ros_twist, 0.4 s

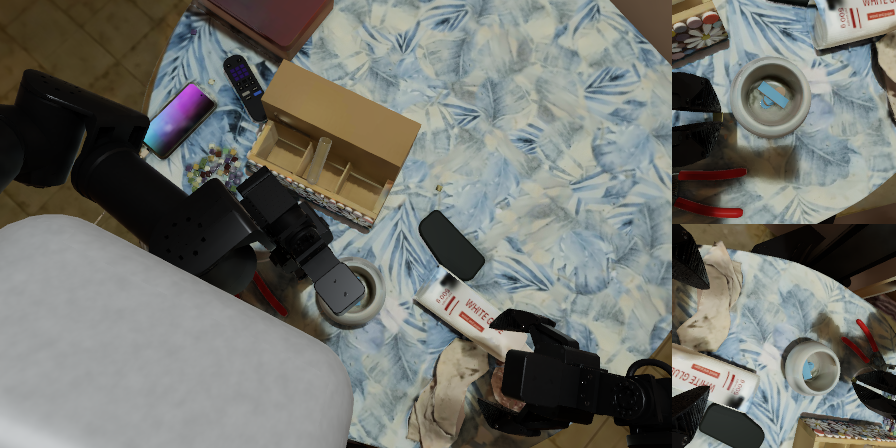R 279 -225 183, -21 36 -91, 87 50 0, 92. L 224 42 105, -4 -22 -98, -99 16 0, 7. Camera 187 -37 917, 13 12 -98, 67 -74 0

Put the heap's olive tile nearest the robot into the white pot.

right_twist: {linear: {x: 0.000, y: 0.000, z: 0.000}, angular: {x: 0.00, y: 0.00, z: 0.00}}
right_gripper: {position: 0.092}
left_twist: {linear: {x: 0.027, y: -0.123, z: -0.030}, angular: {x: 0.02, y: 0.00, z: -0.19}}
left_gripper: {position: 0.000}
